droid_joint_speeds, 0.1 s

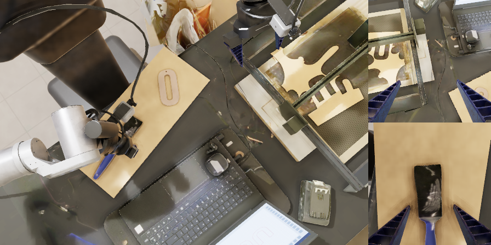R joints -36 -41 55 -117 -49 83 -125, 236 -78 23, -6 25 -97, 97 25 0, 79. L joints -4 37 27 -138 54 101 86, 347 318 222, 56 -16 -81, -24 -97 3, 103. Camera 452 -25 863, -15 14 -98, 66 75 0

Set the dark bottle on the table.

[0.00, 0.00, -0.03, -0.03, -0.02, 0.04, 0.02, 0.63, 0.00, 0.00, 0.00, 0.00, 0.00, 0.00, 0.00, 0.00]
